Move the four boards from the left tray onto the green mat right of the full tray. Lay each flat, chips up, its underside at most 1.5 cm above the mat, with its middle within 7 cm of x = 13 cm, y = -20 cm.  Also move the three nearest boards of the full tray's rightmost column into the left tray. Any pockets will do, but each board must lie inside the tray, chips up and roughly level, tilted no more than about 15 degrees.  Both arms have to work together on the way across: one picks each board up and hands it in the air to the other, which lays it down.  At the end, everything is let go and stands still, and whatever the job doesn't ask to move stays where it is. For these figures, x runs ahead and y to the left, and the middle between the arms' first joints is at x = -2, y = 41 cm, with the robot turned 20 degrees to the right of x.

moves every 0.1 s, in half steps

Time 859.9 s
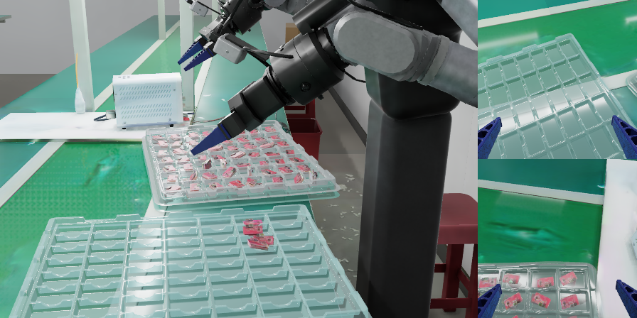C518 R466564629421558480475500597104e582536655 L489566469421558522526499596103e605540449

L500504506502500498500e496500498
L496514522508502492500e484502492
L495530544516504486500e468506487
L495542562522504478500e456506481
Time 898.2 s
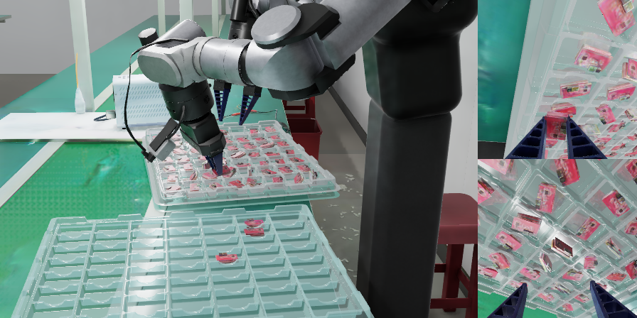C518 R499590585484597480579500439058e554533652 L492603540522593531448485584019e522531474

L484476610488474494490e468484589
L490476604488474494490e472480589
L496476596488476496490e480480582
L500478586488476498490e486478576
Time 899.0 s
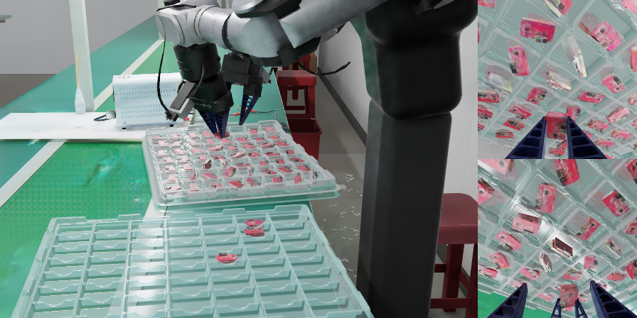C518 R499590585484597480579500439058e554533652 L493595575517596522423499564019e516524504

L505492530494492502490e501488530
L502494516496494502490e500494518
L500498506e500498506
hold
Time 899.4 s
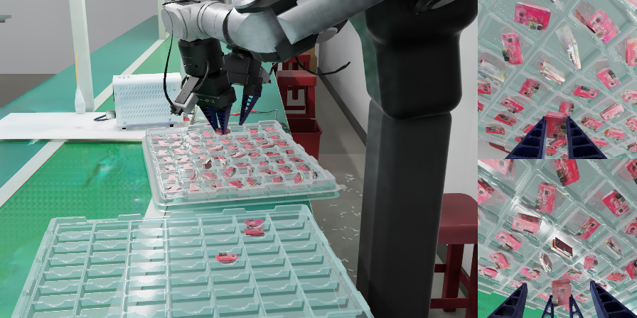C518 R499590585484597480579500439058e554533652 L493594578516597520421500561019e516523507

hold
hold
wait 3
R494504490506502508472
R490510482510504516472
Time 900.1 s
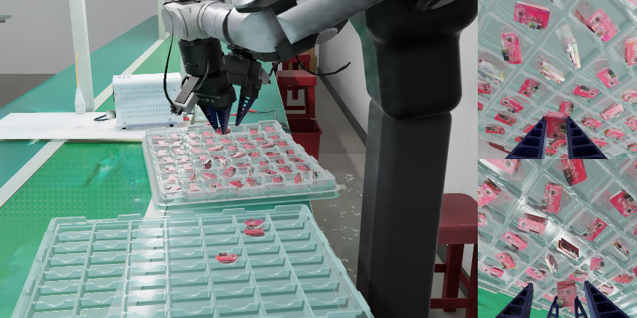C518 R497591585479596483578506438040e554534651 L493594578515597520421500561019e516523507

R493512470512502516484
R491514472512502516500
R496506480506500510481 Le494488498
R504502490502498502481 Le494488498
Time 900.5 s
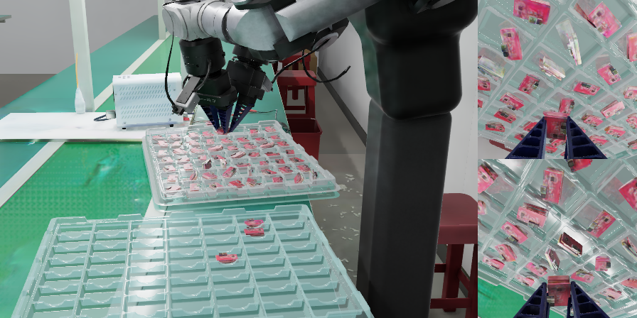C518 R496593581471595490576517438021e553538647 L494594579516596521421500561019e515522507

R498498498500500500489 L494500494
R500500498500500500494 L496502494
R500500498500500500494 L496502494
R498500498500500500494 L496502496
R500500498500500500505 L496502496500500500514
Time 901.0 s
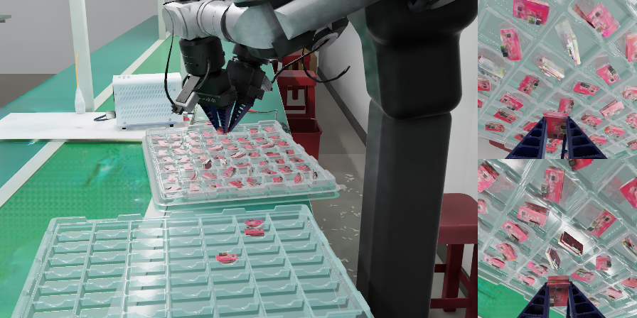C518 R496593581471595490576517438018e552538647 L494594579516596521421500561019e515521507

L496502496500500500510
L498502496500500500506
hold
hold
hold
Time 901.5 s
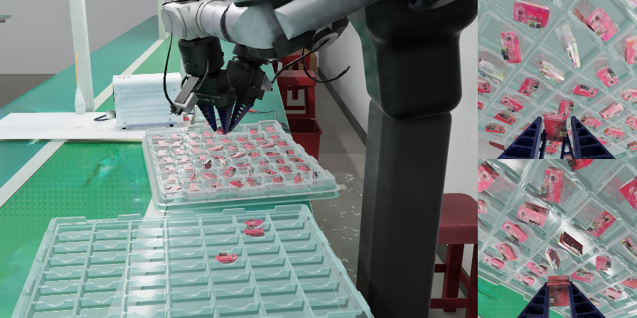C518 R496593581471595490576517438018e552538647 L493594578516597521421500561029e515521507

L494496492500500500529
L488490484500500500528
Re492488506 L488488482500500500517
Re490486508 L490490488
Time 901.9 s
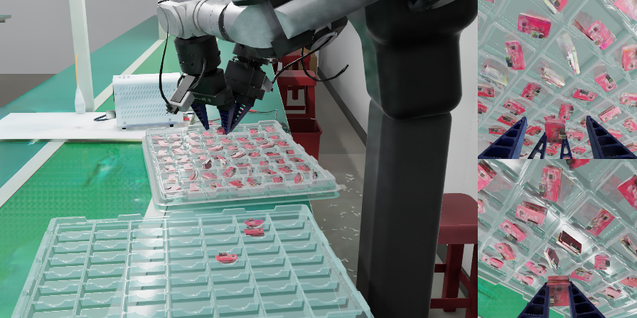C518 R496593581471595490576517437018e552537647 L491593575516597520421500561057e514520505

L492492492
L494492494e492482494
L494494492e490480492
L490496488
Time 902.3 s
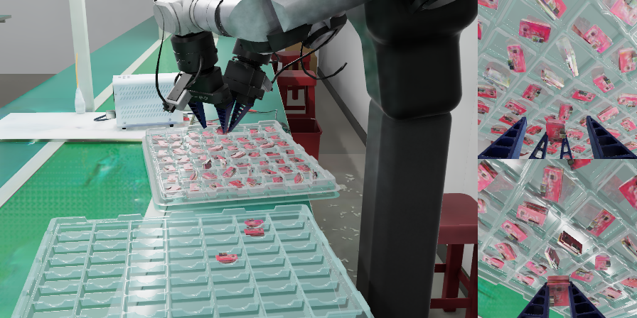C518 R496593581471595490576517438018e551537648 L490591573516597521421500561057e513518503

L494496492
L496496496
L498496498
Re494492504
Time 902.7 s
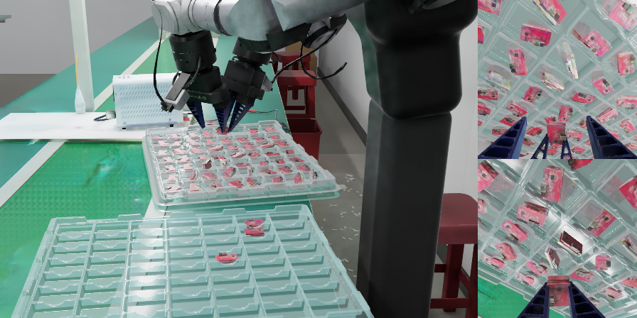C518 R496593581471595490576517438018e551536648 L489591572516597521421500561057e513518503

Re494492504
hold
hold
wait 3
R492502508500504500500e502500502
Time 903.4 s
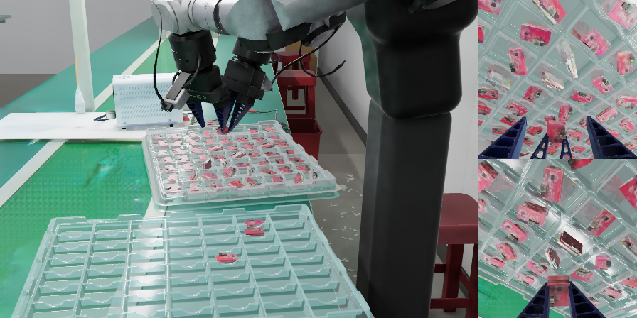C518 R496593581471595490576517438018e550535648 L489591572516597521421500561057e513517503

R475508535498514498500e510500506
R456518573498528494500e522500512
R442530615496542492500e534502515
R439534649494554492500e542500519
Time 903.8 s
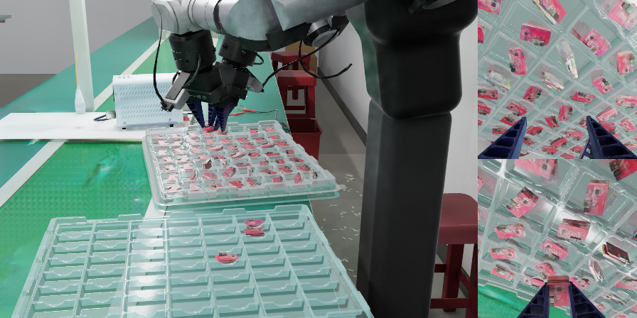C518 R486597598472596493561512422018e555535651 L489591573516597521421500561057e513517503

R450536685494562492500e548498523
R464534707492566492500e552496523
R487532722492568494500e552494521
R509524722492566496500e552492521
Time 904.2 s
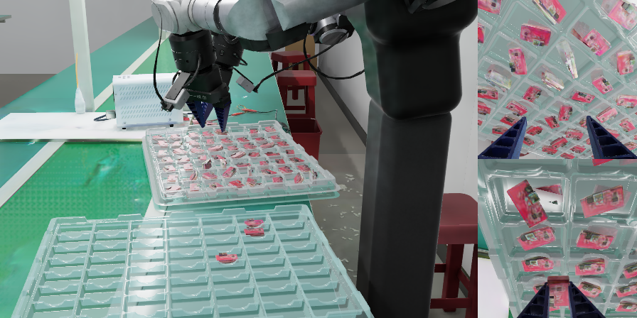C518 R480603639475597499520504402018e565534655 L489591573516597521421500561057e513517503

R528518705492560498500e548490517
R538512677494550500500e542490515
R541508635496538502500e534490511
R530504583498524502500e522494506
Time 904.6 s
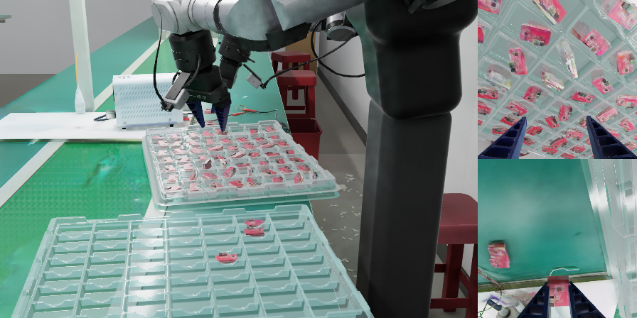C518 R486605670474596503488500401018e573532658 L489591573516597521421500561057e513517503

R515502536500510500500e508498502
R504502508
R504502502
R504502502
R504502502
R504502502
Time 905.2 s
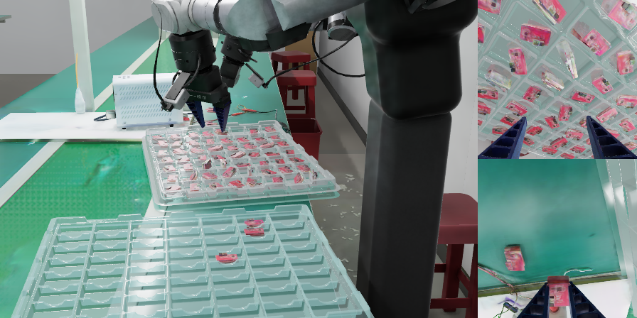C518 R486605673474596504486500401018e574532658 L489591573516597521421500561057e513517503

R504502502
hold
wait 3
R500522500
R500544500
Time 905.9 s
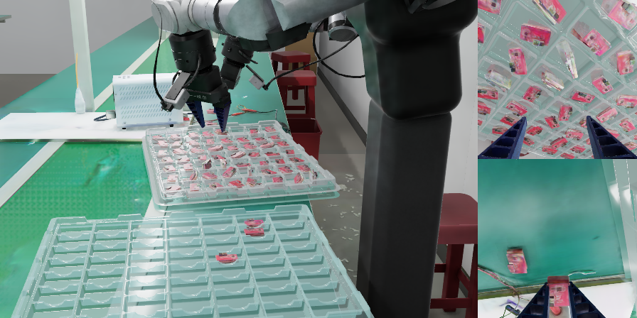C518 R487607674474596504486501401018e574533657 L489591573516597521421500561057e513517503

R504558496
R500554496
R500542496
R498530496
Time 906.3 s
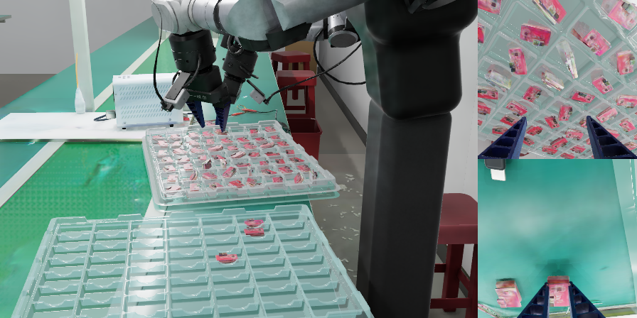C518 R487617673474597504485500401018e573536655 L489591573516597521421500561057e513517503

R496514498500500500514
R498506498500500500508
hold
hold
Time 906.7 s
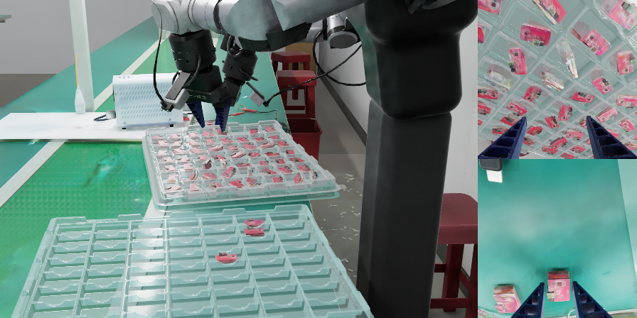C518 R487618673474596504485501401026e572537655 L489591573516597521421500561057e513517503

hold
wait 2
R498464498
R498430500
R496410506
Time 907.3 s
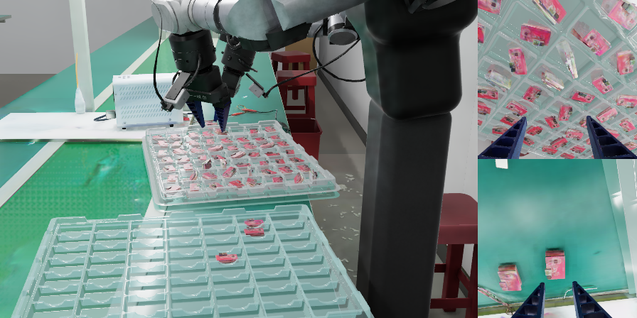C518 R487610673474597504485500401026e573534657 L489591573516597521421500561057e513517503

R500414502
R500414502
R500414502
R502448502
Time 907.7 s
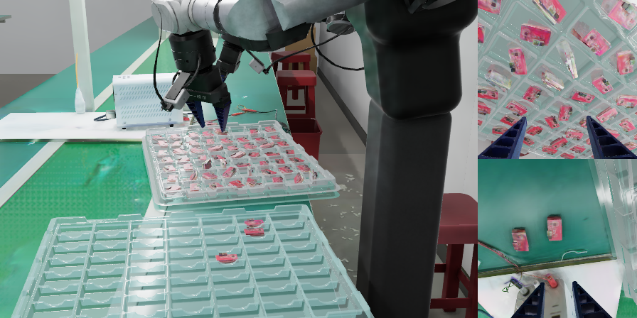C518 R487593673474596504486500401026e574528661 L489591573516597521421500561057e513517503

R502484502
R506502500
hold
hold
R510506496502500498500e504500500
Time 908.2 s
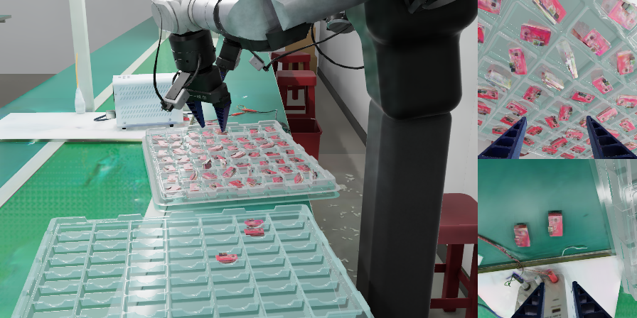C518 R487592673474596505486501401026e575528661 L489591573516597521421500561057e513517503

R528522485506496496500e522506498
R551540469512488494500e544514491
R573552448514484494500e566516487
R585550430512480498500e582514482
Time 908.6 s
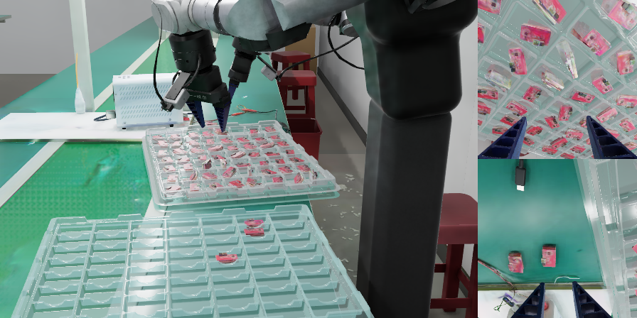C518 R498600666476596511494510401026e584530659 L489591573516597521421500561057e513517503

R588540416508478500500e588508478
R584524410506482502500e586502478
R570510412504484504500e576496478
R556500425500488504500e560494481
